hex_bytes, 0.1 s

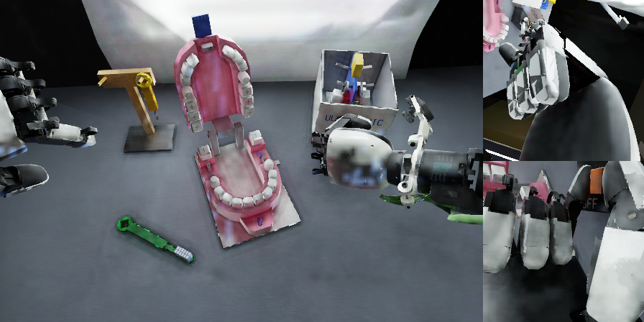R 177 438 347, 8 86 50, 98 1 -18, 11, tips 39 90 67, 40 54 73, 25 72 4, 39 72 -9, 54 69 -26. L -233 279 220, 40 92 -1, 86 -37 35, 54, tips 28 -110 72, 31 -32 74, 17 -69 6, 32 -69 -7, 46 -70 -20. Camera 485, -4 81 59, 100 5 0

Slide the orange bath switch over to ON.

806825803800800800FFF80080080080080080080080080080080080080080080080080080080080080064B800800800800800800800800800800800800800800800
